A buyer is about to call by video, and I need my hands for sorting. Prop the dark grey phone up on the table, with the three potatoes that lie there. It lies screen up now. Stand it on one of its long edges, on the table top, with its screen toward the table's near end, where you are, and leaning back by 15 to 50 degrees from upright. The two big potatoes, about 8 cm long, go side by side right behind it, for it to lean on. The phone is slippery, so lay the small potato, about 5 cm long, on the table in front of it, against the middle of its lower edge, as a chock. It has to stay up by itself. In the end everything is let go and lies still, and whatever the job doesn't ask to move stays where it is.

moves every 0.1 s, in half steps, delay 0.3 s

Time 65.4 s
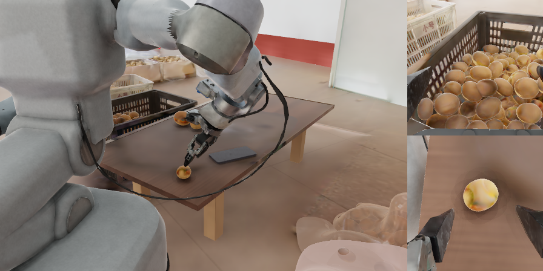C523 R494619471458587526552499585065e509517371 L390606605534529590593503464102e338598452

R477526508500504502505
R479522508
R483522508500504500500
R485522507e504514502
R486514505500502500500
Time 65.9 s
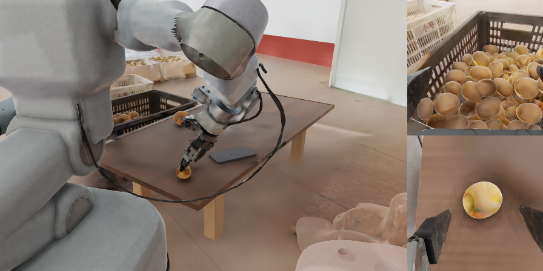C523 R491625472459587528555500583071e510519372 L390606605534529590593503464102e338598452

R489510507502502500500
R488512505500504502500
R488512505
R492510505
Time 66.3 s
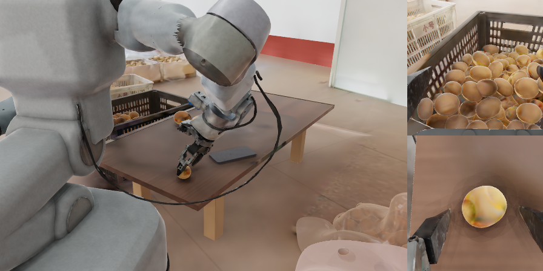C523 R489628473460587529557499582071e511521372 L390606605534529590593503464102e338598452

R494510503
R494510503500502498500
R496506502
R494500503
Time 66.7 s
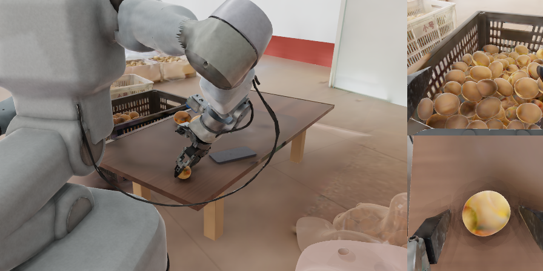C523 R487630474459587529558500581071e512522373 L390606605534529590593503464102e338598452

R496498502
hold
hold
hold
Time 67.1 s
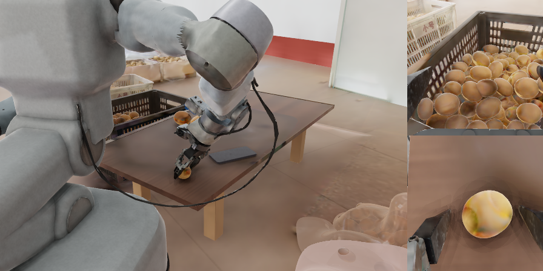C523 R487631474460587529559500581071e512522373 L390606605534529590593503464102e338598452

hold
R500500500500500502460
R500500500500500502460
R502500498500500500460
R500500498500500500460
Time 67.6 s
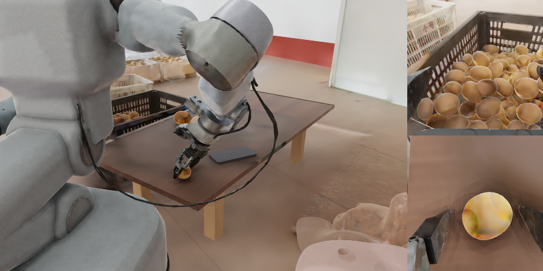C523 R486631474460587529559500581062e512522373 L390606605534529590593503464102e338598452

R500500498500500500460
R500500498500500500460
R501480506
R503460516500504500490
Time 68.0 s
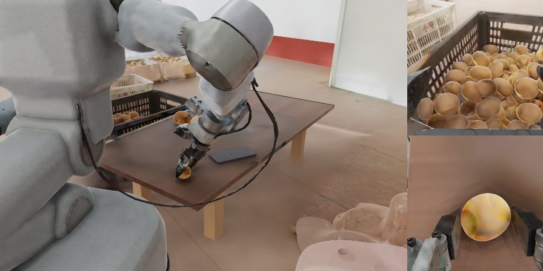C523 R487631474460587529559500581048e512522373 L390606605534529590593503464102e338598452

R500466544502508500490
R493482563502510500490
R490492573502508500490
R486496573502508500490
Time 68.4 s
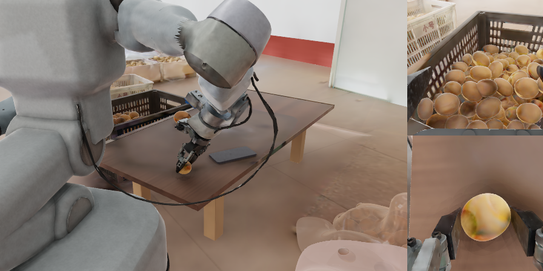C523 R487626477461587530562501579048e513524374 L390606605534529590593503464102e338598452

R489498575502508500490
R486496573502508500490
R490498573502510500490
R492500571502510500490
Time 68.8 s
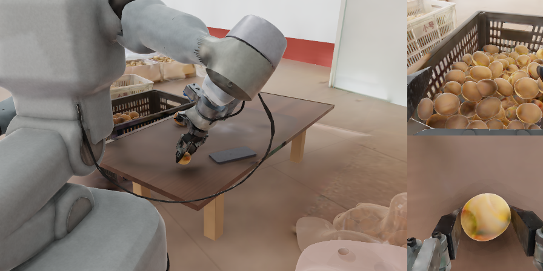C523 R485626492463587533567500574048e522531382 L390606605534529590593503464102e338598452

R494500573500510500490e561512575
R492498573500510500490e564500585
R496502571500508498490
R494502569500508498490
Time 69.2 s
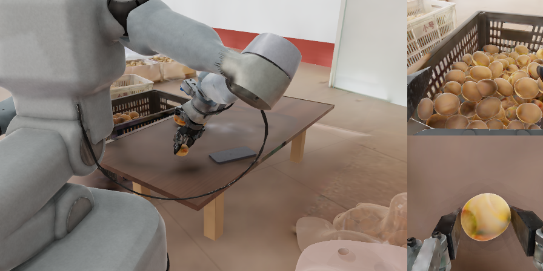C523 R483625504465587536572500569048e530536392 L390606605534529590593503464102e338598452

R496500573502510498490e562462607
R498502568502510496490
R500502568500510496490
R496500571500508498490e526494590
